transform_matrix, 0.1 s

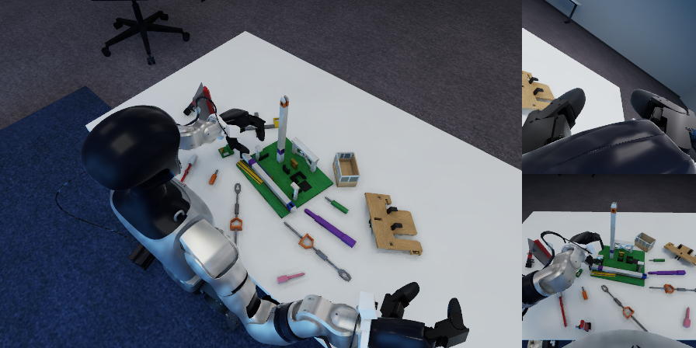R 182 -468 261, 100 -4 -6, 0 -82 57, 47, tips -15 55 130, -16 112 128, -49 43 59. L 326 60 106, 18 -52 -83, 94 -15 29, 40, tips 9 58 127, 11 107 135, 46 40 57. Camera -106 -358 794, 43 39 -81, 67 -74 0
right matrix: 0.067 0.000 0.998 0.182 0.567 -0.823 -0.038 -0.468 0.821 0.568 -0.055 0.261; gripper: 0.047; thumb: -0.015 0.055 0.130; index: -0.016 0.112 0.128; middle: -0.049 0.043 0.059
left matrix: 0.279 0.944 0.175 0.326 0.839 -0.151 -0.523 0.060 -0.467 0.293 -0.834 0.106; gripper: 0.040; thumb: 0.009 0.058 0.127; index: 0.011 0.107 0.135; middle: 0.046 0.040 0.057

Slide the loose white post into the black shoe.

right matrix: 0.068 -0.001 0.998 0.182 0.567 -0.823 -0.039 -0.468 0.821 0.568 -0.055 0.261; gripper: 0.045; index: -0.017 0.112 0.128
left matrix: 0.350 0.930 0.111 0.316 0.844 -0.262 -0.468 0.025 -0.406 0.257 -0.877 0.096; gripper: 0.037; index: 0.011 0.108 0.135
